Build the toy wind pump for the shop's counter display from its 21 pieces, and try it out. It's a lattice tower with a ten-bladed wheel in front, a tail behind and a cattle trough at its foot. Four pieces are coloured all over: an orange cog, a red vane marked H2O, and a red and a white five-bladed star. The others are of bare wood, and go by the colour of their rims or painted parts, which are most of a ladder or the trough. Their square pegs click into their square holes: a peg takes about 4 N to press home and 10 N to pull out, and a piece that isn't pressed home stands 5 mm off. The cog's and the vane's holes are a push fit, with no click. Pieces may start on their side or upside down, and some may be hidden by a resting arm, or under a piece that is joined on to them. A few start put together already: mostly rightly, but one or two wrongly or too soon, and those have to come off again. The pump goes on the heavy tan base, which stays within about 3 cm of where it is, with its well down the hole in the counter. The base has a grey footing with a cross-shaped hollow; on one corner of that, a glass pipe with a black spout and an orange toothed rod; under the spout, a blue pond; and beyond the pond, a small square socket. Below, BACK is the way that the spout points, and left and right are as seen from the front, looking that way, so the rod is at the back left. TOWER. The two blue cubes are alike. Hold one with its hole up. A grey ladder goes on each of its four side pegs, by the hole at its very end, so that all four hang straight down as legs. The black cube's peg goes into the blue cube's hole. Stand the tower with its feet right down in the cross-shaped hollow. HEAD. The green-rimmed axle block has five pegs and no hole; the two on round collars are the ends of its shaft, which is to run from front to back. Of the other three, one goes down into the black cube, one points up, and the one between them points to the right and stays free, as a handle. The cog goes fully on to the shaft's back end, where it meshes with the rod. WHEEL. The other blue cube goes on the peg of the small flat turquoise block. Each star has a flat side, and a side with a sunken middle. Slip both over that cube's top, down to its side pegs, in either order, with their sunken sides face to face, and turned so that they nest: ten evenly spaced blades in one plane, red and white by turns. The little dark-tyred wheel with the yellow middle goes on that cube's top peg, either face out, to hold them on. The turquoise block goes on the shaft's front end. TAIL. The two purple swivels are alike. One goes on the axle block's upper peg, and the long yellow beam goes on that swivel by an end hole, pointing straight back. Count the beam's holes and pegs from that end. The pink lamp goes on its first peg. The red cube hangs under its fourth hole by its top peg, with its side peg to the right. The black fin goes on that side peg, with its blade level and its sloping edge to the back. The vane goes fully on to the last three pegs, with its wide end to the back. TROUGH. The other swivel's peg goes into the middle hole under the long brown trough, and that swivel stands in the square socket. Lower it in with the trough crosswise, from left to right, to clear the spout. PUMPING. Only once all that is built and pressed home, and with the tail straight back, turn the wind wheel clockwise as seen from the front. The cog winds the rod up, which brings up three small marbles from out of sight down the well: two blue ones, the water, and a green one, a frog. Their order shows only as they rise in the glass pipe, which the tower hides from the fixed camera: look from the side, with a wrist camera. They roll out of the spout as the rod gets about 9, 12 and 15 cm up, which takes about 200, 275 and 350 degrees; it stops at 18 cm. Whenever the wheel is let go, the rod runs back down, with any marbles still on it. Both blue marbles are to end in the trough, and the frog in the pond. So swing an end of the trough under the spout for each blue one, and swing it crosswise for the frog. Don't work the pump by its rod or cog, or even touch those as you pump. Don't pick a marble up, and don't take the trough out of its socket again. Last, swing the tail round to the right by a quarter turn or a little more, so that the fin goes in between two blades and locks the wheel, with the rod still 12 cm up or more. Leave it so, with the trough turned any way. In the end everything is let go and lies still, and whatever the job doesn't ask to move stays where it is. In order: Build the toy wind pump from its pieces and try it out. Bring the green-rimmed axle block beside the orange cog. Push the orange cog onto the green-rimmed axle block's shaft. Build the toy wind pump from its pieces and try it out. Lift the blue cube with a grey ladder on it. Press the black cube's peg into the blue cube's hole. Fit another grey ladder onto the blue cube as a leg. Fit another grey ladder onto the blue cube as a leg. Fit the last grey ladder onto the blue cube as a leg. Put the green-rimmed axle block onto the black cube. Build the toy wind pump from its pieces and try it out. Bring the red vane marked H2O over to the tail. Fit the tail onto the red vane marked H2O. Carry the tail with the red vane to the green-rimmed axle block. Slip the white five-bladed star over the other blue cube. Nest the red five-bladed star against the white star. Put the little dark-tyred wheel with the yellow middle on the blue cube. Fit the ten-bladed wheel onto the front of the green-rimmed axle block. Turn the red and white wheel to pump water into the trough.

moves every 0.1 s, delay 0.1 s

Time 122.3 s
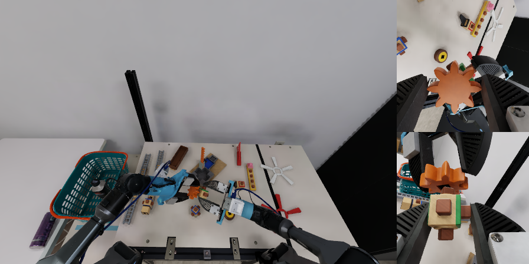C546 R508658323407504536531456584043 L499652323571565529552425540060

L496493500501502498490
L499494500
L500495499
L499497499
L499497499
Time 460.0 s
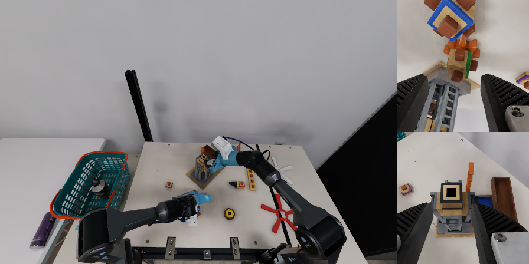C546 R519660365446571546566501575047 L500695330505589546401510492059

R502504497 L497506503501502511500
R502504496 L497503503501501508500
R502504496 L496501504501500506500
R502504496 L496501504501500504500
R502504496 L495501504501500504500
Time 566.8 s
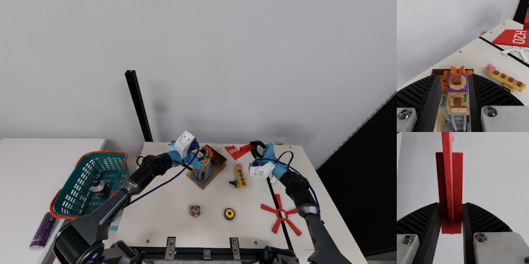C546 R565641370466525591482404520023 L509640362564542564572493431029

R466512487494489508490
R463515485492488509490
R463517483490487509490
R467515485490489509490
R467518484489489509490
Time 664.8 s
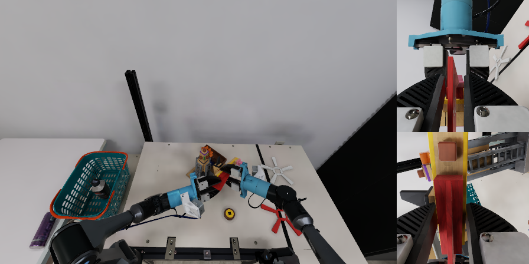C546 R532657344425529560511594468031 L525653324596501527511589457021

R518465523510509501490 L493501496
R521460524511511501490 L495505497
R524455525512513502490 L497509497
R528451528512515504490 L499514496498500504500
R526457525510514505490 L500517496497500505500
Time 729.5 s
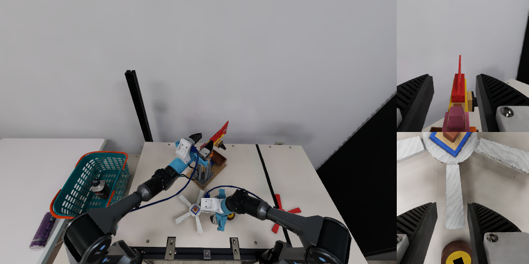C546 R523704318474596513508489599037 L515631368566491574574494433047

R498496502
R500488500
R503480499
R507471499501501501500
R510465501501503501500
R518472514500510500500
R525482525498515498500
R530490531497520498500
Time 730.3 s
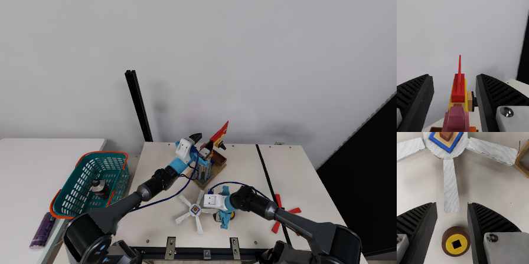C546 R528695321475596513516490598037 L515631368566491574574494433047

R531494532497521497500
R525498525498517497500
R526499523497517497500
R531499525497518497500
R527499522497515498500
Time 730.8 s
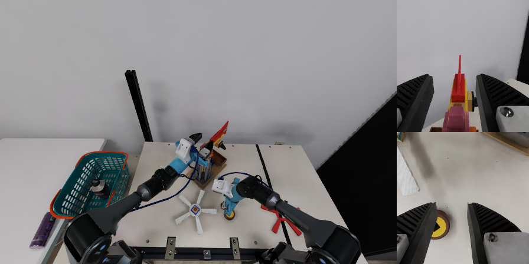C546 R540695331482597515541494591037 L515631368566491574574494433047

R530499521497516498500
R534499522497518498500
R529498518497516498500
R531499517497516498500
R536499517497518497500
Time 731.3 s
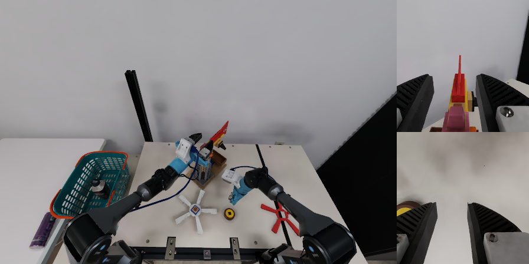C546 R552696339486598514560497580037 L515631368566491574574494433047

R532499514497515498500
R535499513497516498500
R538499513496518498500
R533498511497516498500
R536498509497517498500
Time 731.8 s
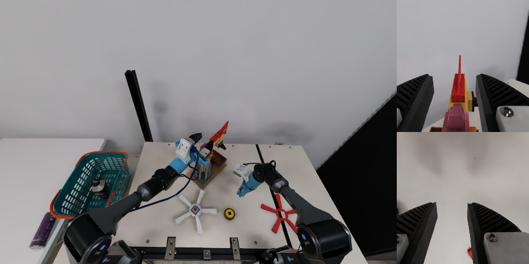C546 R567698344491599512577499563037 L515631368566491574574494433047

R540499508496518498500
R536499506496515498500
R537499504496516498500
R540499502496518499500
R536499502497516499500
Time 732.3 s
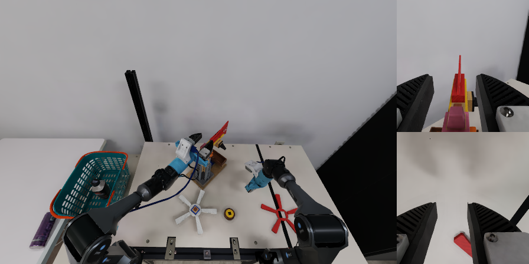C546 R582699346494599508590502544037 L515631368566491574574494433047

R538499500496516499500
R541499498496517499500
R536498497496516499500
R538498495496517499500
R537499493496517499500
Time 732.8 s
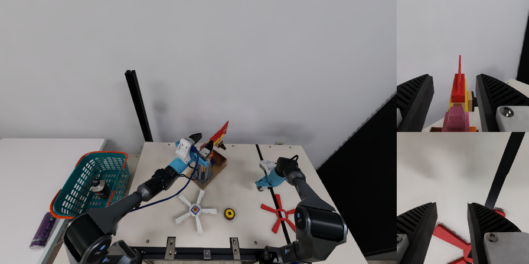C546 R596700345495600506597503522037 L515631368566491574574494433047

R536499493496516499500
R531498493496513499500
R526498493497511499500
R522497493497509499500
R519497493498508499500
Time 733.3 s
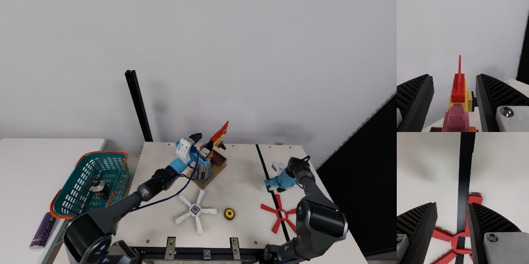C546 R608701342496600503600504504037 L515631368566491574574494433047

R516497494498506499500
R514497495498506499500
R512497496498505499500
R511497495498505499500
R511496495498505499500
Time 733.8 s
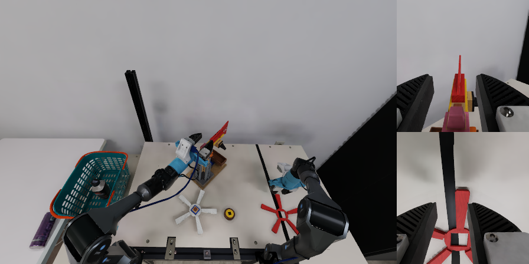C546 R612701341495600502600505497037 L515631368566491574574494433047

R511496495498504499500
R508496496499503499500
R506496497
R504496498
R504496498
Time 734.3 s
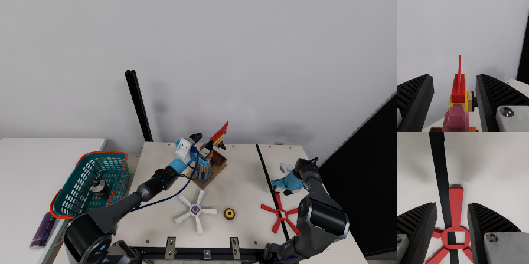C546 R614701340496600501600505493037 L515631368566491574574494433047

R503496498
R503496498
R503496498
R504496498
R503497498
R503497499
R503497499
R503497499
R503497499
R503496499
R503497499
R502497499
R502498499
R502498499
R502498499
R501498499
R501498499
R501498499
R501498500
R501498500
R501498500
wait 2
R500506498
R500514496
R500514496
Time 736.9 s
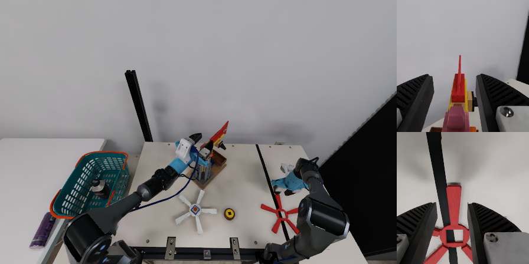C546 R614702339496600500600504493037 L515631368566491574574494433047

R500516497499500500500
R501516498
R500517498
R500515498
R500513499
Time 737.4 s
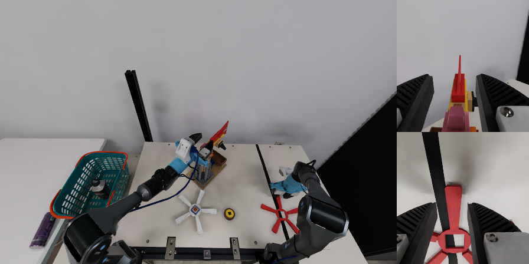C546 R614707338495600499600504492037 L515631368566491574574494433047

R500512500
R500513500
R500513499
R500511499
R500509499
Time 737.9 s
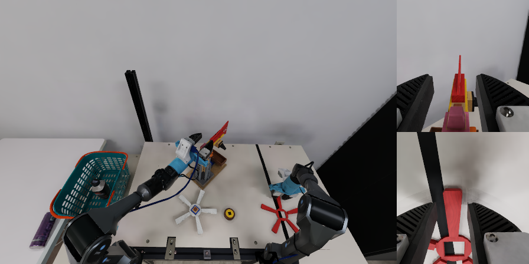C546 R614711338496600499600504492037 L515631368566491574574494433047

R500506500
R500505499
R500504499
R500504499
R500504499
R500504499
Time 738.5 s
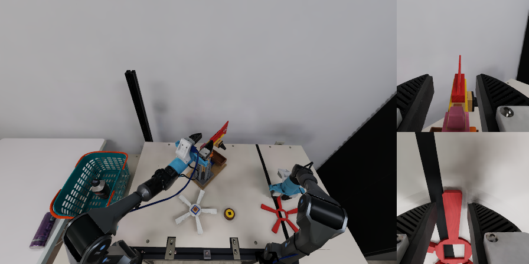C546 R615711338496600499600504492037 L515631368566491574574494433047

R500503499
hold
hold
hold
R500500500500501500463
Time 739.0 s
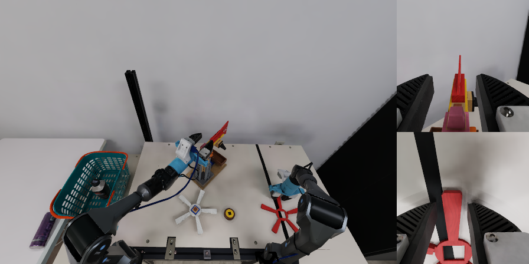C546 R615712337496600499600504492037 L515631368566491574574494433047

R500500500500501500463
R500500500500500500478
R500500500500500500480
R499500500500500500480
R500500500500500500480
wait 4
R500491500 L490486496503500498492
R499483500 L482473492505499495492
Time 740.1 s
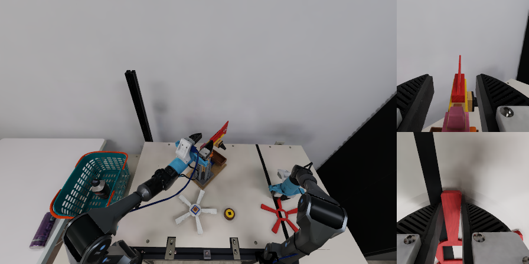C546 R615712337496600499600504492021 L515631368566490574574494433044

R496472502501499500490 L469460486508498495495
R493462505503498501490 L460455483511497496500
R483462510507495503490 L458464482511496500500
R473467513509493505490 L462475482511496504500
R466472515510491507490 L466483484510496506500
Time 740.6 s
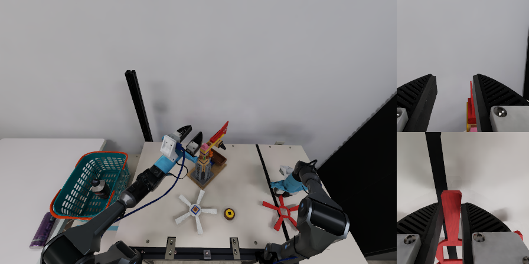C546 R612702339495600503600506495021 L500612362562474574577501436040

R461473515511489508490 L469491486509495508500
R458472515512488508490 L472496486509494510500
R458474514512488508490 L475500487509494511500
R456475511512487509490 L478505488509494513500
R455476508511487509490 L480509489508494514500
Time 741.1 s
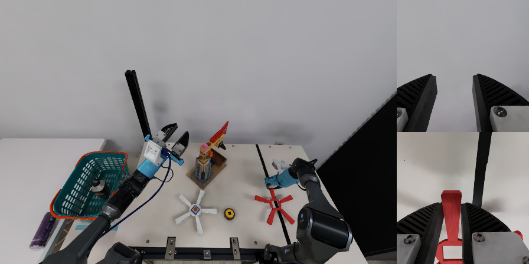C546 R598694346484597516598514511021 L488607356560470574580520443040

R456478506510487509490 L483510490507495514500
R454478504510487510490 L486514491506495515500
R453478502510486510490 L488518490506496516500
R455479501509487510490 L490519491505496515500
R454478499509486510490 L492523491505497516500
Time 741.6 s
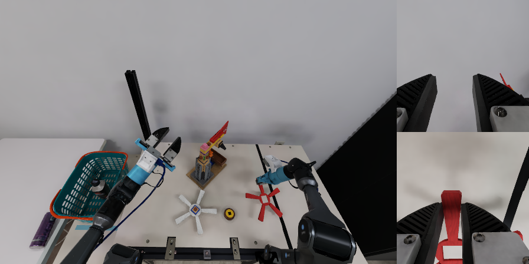C546 R582687349470592524593522530021 L482611352561473574577542452040

R453478497510486510490 L494526490505497517500
R455479496509486510490 L496527490504498517500
R454479495509486511490 L499530489503499517500
R453478494509486511490 L501534488502501518500
R455479492509487511490 L502534488502501517500
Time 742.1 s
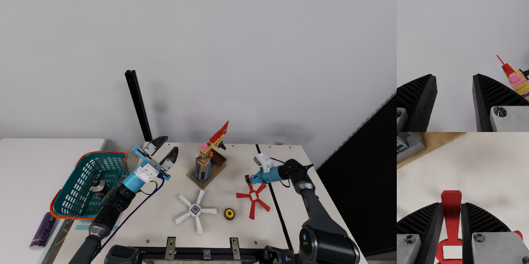C546 R566682349455585528583529548021 L481620347565481573566562457040

R455478491509487511490 L505538486501503516500
R455478490510487512490 L508541483500505516500
R457478491510487511490 L509541483499506515500
R459478490510488511490 L512540481498507513500
R460477490510489512490 L514540479498509512500
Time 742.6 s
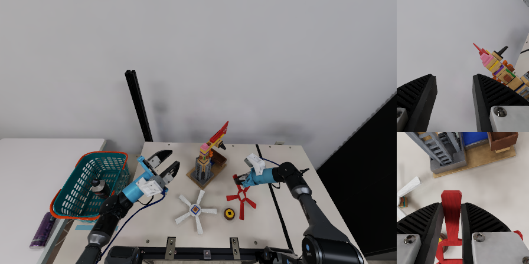C546 R550676346440575527570533564021 L484634339574494567547576455040

R460477490510489512490 L515541477497510511500
R471480493508492509490 L510531483497507507500
R472480492508492509490 L510529482497507506500
R469479490509492511490 L512530479496508505500
R464477488510490512490 L515534474495511506500
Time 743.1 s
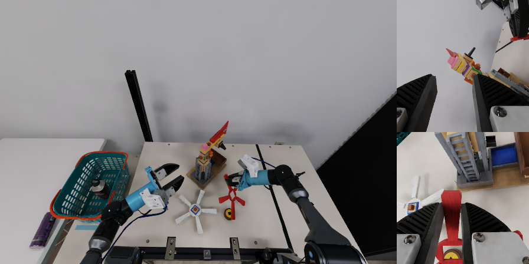C546 R538672343428565526558534574021 L489645330582503557532580449040

R472479491508493510490 L511528480496508505500
R474478491509494510490 L511526477495509504500
R472476490510494512490 L513527473494511503500
R469475488510493513490 L515529470493512502500
R475478490509494511490 L512524476494509502500
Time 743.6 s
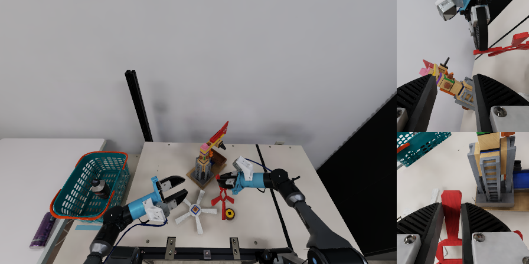C546 R527667340419553525547532582021 L494654319590510543519579442040

R479479491508495510490 L510520479494508501500
R482479493508497509490 L508517480494507501500
R483480493508498509490 L507516481494507500500
R485481494507498508490 L506515483494506500500
R487483495506498507490 L505513486495505500500
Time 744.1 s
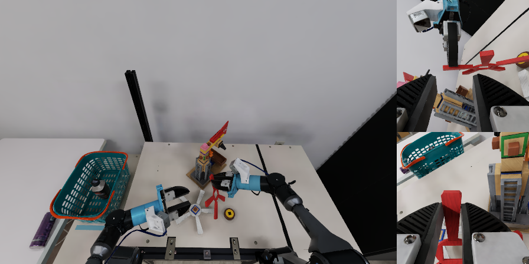C546 R521663338414543526541530586021 L497659311594513532511577437040

R489484495506498506490 L504512489495504500500
R490484495505498506490 L503512490495503500500
R492485495504498505490 L503510491496502500500
R492485495505499505490 L503510491496502500500
R491485495505499506490 L502510492496502500500
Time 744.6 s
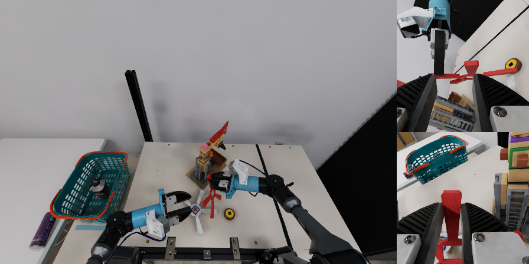C546 R518661338412539526539528588021 L498661307595514527507576435040

R492485495505499506490 L501510494496502500500
R494486496504499505490 L501508495496501500500
R495487496503499503490 L500507497496500501500
R496488496503499503490 L499507500496499501500
R496489496502499503490 L499507501497499500500
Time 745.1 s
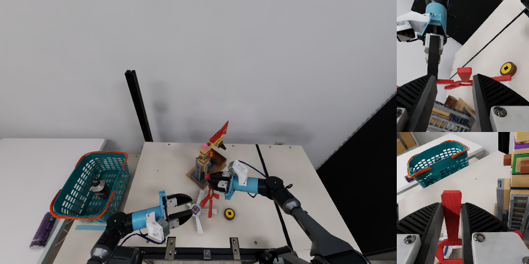C546 R517660337411536527538527588021 L499661305596514524506575434040

R496489496502499503490 L499506501
R496489496502499503490 L499506501
R496489496502499503490 L499506502497499500500
R496489497502499503490 L499506502497499500500
R496489497502499503490 L499506501497499500500
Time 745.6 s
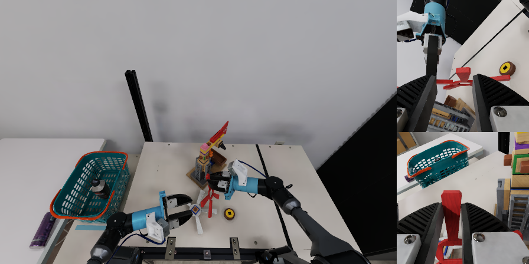C546 R517660337411536527538527589021 L499661305596515524505575435040

R497491497502499502490 L499506501497499500500
R498491497 L499506502497499500500
R498492497 L499506502497499500500
R498492498 L499506501497499500500
R498492498 L499506501497499500500
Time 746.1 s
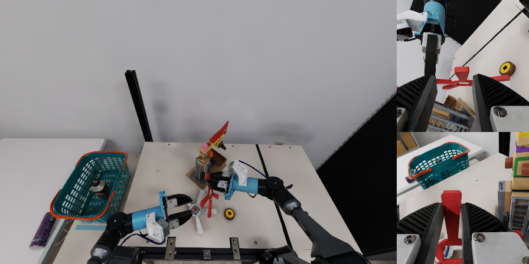C546 R517659337411535528538526589021 L499661305596515524505576435040

R498492498 L499506502497499500500
R498492498 L499506502497499500500
R498492498 L499506501497499500500
R498493498 L499506501497499500500
R498493498 L499506501497499500500
R498494498 L499506501497499500500
R498494498 L499506502497499500500
R498495499 L499505501497499500500
R498495499 L499504501
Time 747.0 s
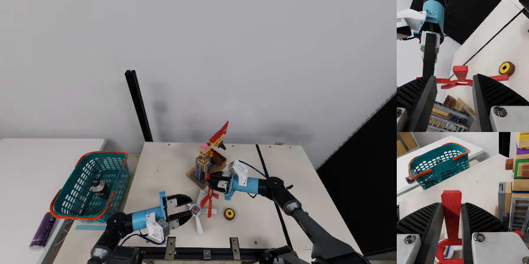C546 R517659337411535528538526589021 L499662305596515524505575434040

R498495499 L499504501
R498495499 L499504501
R498495499 L506506505497500499500
R498495499 L513508508497501498500
R498496499 L517510512497500499500
R499496499 L516510514
R499498499 L513510513498498500500
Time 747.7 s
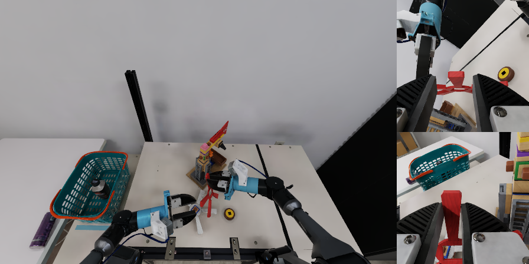C546 R516658337410534528538526589021 L504663306597513521504574433040

R499498499 L508508511
R499498499 L507506509
L507505507
L508505507
L508504508
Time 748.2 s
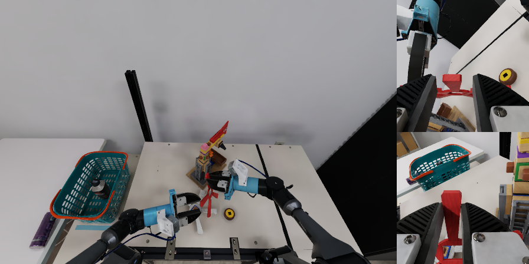C546 R516658337410534528537526589021 L507665308597513521505573432040

L506503508
L505502508
L505501507
L503501506
L502501506
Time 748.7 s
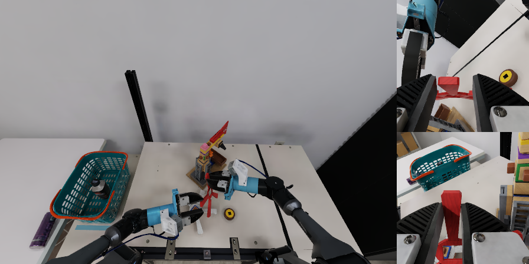C546 R516658337410534527537526589021 L510666309597513521505573432040

L501501505
L501501505
L501500505
L501500505
L500501505
L500501505
L500501505
L500501504
L500501504
L500501505
L500501505
L500501504
L500501504
L500501505
L500501505
L500501504
L500500504
L500501504
L500501505
L500501505
L500501505
L500501504
L500501505
L500501506
L501502507
L501501507
